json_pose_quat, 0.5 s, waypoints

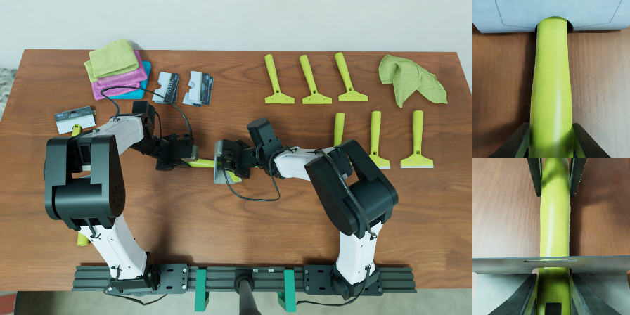R 322 74 21, 3 81 -58, 100 -5 -2, 23. L 328 173 21, -4 -58 -81, -100 6 1, 27. Camera 64 34 794, 34 -1 -94, 0 -100 1
{"right": {"position": [0.322, 0.074, 0.021], "rotation": [0.321, -0.647, -0.609, -0.327], "gripper": 0.023}, "left": {"position": [0.328, 0.173, 0.021], "rotation": [0.226, 0.652, -0.693, 0.207], "gripper": 0.027}}

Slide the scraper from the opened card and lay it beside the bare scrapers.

{"right": {"position": [0.319, 0.076, 0.017], "rotation": [0.307, -0.660, -0.603, -0.326], "gripper": 0.000}, "left": {"position": [0.332, 0.178, 0.073], "rotation": [0.221, 0.699, -0.640, 0.227], "gripper": 0.044}}
